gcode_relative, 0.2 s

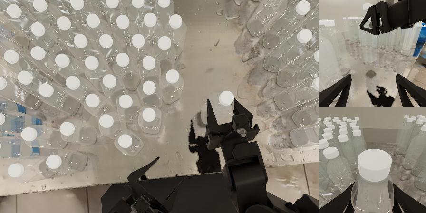R 376 -122 183, 96 11 -27, 11 -99 0, 48. L 237 7 127, 66 -75 -7, -75 -66 0, 72. Camera 267 23 872, 16 -2 -99, -10 -99 0

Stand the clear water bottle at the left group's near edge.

T1 G91 G1 X-33.7 Y27.7 Z-0.1 A-0.1 B-0.2 C12.4 S36.8
T2 G91 G1 X0.6 Y-1.0 Z0.4 A0.0 B-0.2 C-0.3 S72.0
